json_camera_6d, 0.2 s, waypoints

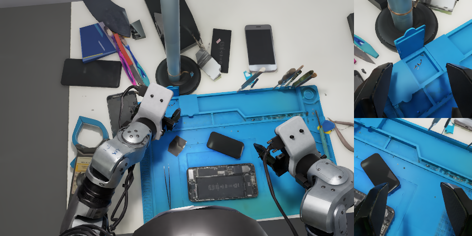R 193 45 630, -36 -38 85, 86 -48 15, 55. L -25 -28 689, 36 -46 81, 88 45 -13, 56. Camera 711, 0 -29 -96
{"right": {"position": [0.193, 0.045, 0.630], "rotation": [-0.351, -0.790, -0.504, 0.863, -0.482, 0.155], "gripper": 0.055}, "left": {"position": [-0.025, -0.028, 0.689], "rotation": [0.303, -0.765, -0.568, 0.884, 0.449, -0.133], "gripper": 0.056}}

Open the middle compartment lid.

{"right": {"position": [0.193, 0.045, 0.630], "rotation": [-0.352, -0.789, -0.504, 0.862, -0.483, 0.154], "gripper": 0.055}, "left": {"position": [-0.024, -0.052, 0.697], "rotation": [0.302, -0.770, -0.563, 0.880, 0.453, -0.147], "gripper": 0.056}}
